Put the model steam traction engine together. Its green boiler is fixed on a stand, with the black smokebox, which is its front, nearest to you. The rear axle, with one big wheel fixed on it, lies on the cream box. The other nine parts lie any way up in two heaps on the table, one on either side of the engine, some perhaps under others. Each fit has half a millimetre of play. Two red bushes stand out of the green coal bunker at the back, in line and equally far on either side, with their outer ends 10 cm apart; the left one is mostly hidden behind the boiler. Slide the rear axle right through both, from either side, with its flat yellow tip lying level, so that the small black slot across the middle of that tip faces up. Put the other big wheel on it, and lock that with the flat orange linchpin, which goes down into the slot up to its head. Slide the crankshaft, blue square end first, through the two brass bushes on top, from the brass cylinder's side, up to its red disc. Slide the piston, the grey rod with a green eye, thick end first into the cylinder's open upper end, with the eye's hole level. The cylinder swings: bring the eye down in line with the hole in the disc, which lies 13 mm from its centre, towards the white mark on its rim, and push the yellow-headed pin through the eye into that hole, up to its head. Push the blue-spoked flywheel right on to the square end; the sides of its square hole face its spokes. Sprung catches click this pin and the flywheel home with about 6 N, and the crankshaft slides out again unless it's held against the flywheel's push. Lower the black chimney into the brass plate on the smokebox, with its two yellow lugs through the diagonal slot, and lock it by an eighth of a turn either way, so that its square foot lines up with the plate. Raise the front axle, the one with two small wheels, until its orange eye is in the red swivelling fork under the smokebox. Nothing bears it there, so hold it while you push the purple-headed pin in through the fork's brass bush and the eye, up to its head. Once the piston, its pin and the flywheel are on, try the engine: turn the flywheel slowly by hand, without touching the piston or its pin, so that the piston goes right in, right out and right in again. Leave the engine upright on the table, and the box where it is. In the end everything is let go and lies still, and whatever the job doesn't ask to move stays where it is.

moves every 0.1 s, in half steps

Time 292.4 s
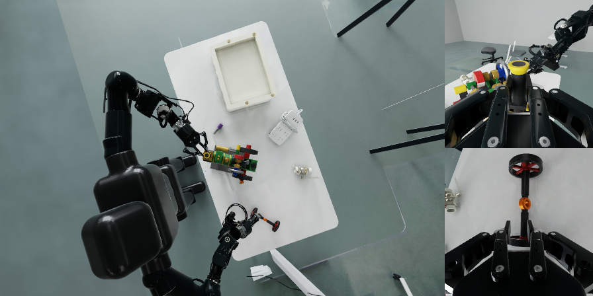C588 R547839174562576520457554427030e485760111 L484789252569505428572501569021e404739321

L505502504
L501500503
L500500500
Le489510496
Le489510496
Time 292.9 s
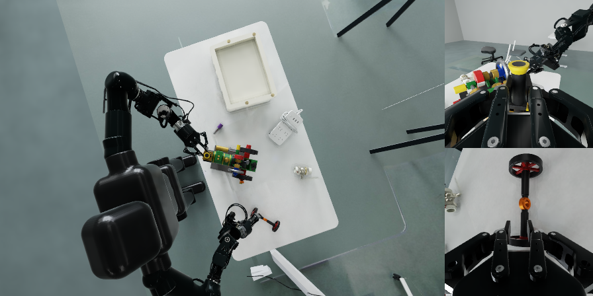C588 R547839174562576520457554427030e485760111 L484789252569506428572500569021e403740321

hold
hold
hold
hold
L502502501
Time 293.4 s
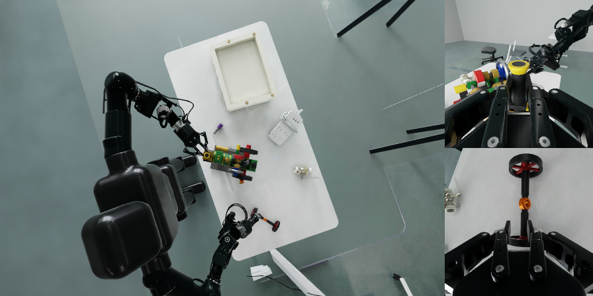C588 R547839174562576520457554427030e485760111 L484789252569505428572501569021e403741320

L502506501
L502506501
L502506501
L502506501
L502506501e489516494
